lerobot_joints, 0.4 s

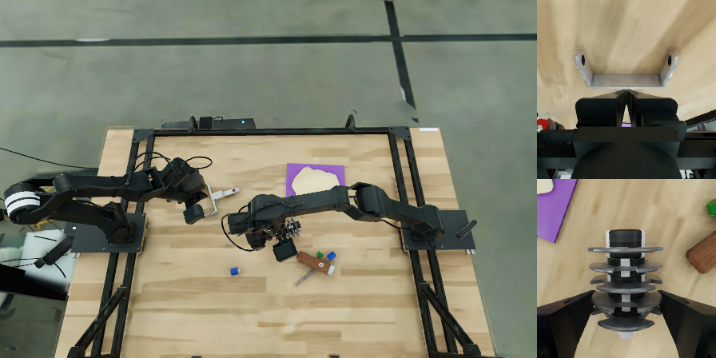R joints 3 142 124 -83 4 -18, -5 -26 45, 7 -19 -98, -93 -35 0, 63. L joints 28 69 19 -5 6 9, 118 219 45, 19 -55 -81, 94 34 0, 0. Camera -291 4 1042, 43 1 -91, -1 -100 -1
{"right_j1.pos": 3.2, "right_j2.pos": 142.4, "right_j3.pos": 123.9, "right_j4.pos": -82.6, "right_j5.pos": 4.1, "right_j6.pos": -18.0, "right_grip.pos": 79, "left_j1.pos": 27.9, "left_j2.pos": 69.0, "left_j3.pos": 19.1, "left_j4.pos": -4.6, "left_j5.pos": 6.4, "left_j6.pos": 8.6, "left_grip.pos": 0}

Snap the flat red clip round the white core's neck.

{"right_j1.pos": 3.1, "right_j2.pos": 141.7, "right_j3.pos": 119.4, "right_j4.pos": -78.5, "right_j5.pos": 4.1, "right_j6.pos": -17.7, "right_grip.pos": 28, "left_j1.pos": 27.9, "left_j2.pos": 69.0, "left_j3.pos": 19.1, "left_j4.pos": -4.6, "left_j5.pos": 6.4, "left_j6.pos": 8.6, "left_grip.pos": 0}
